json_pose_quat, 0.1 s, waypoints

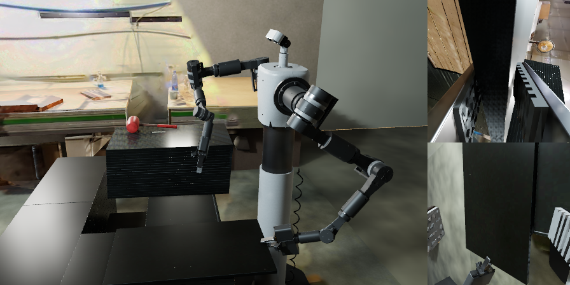R 415 81 278, 26 64 -72, -2 -74 -67, 79. L 145 370 23, 89 -33 -31, 33 -1 94, 22. Camera 534 1775 1031, -10 -93 -34, -99 11 0
{"right": {"position": [0.415, 0.081, 0.278], "rotation": [0.354, -0.926, 0.059, -0.119], "gripper": 0.079}, "left": {"position": [0.145, 0.370, 0.023], "rotation": [0.499, 0.639, 0.498, 0.308], "gripper": 0.022}}

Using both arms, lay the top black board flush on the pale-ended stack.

{"right": {"rotation": [0.354, -0.926, 0.061, -0.118], "gripper": 0.080}, "left": {"position": [0.183, 0.372, 0.025], "rotation": [0.508, 0.634, 0.491, 0.314], "gripper": 0.000}}
